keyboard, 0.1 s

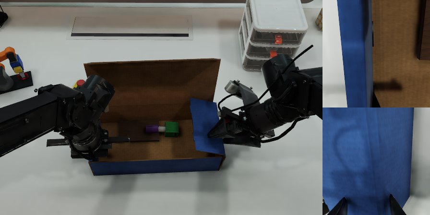R 125 615 352, -65 76 3, 76 64 6, 43. L -156 669 342, -2 98 18, 100 2 4, 8. Camera 698, 0 82 58, 100 0 0

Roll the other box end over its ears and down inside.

R> a2 f2 i1 l5 L> x8
